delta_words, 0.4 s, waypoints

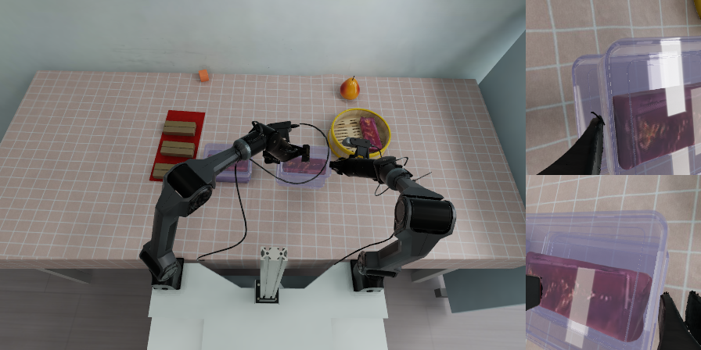R 250 914 515, -43 76 48, 89 43 12, 13. L 105 889 526, 43 88 20, 90 -40 -17, 98. Camera 999, 1 89 46, 100 -1 0

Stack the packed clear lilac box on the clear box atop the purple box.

R left 15 up 10 near 4 tipaway 1 ccw 3 tipleft 2 open 1 L right 11 up 17 near 5 tipaway 1 cw 1 tipright 2 close 1
